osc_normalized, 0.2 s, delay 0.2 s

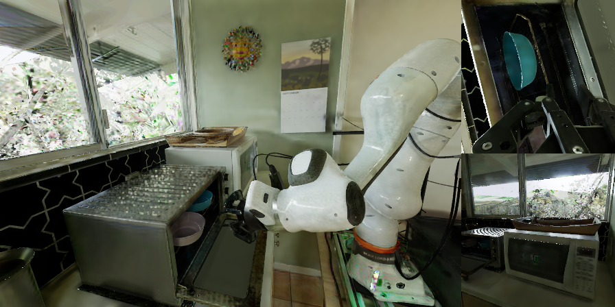R 440 231 172, 84 -32 -44, -37 25 -89, 34. Camera 240 662 476, 37 -90 -22, -93 -37 -4

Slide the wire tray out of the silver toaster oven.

[0.016, 0.023, -0.016, -0.023, -0.064, 0.079, 0.24]
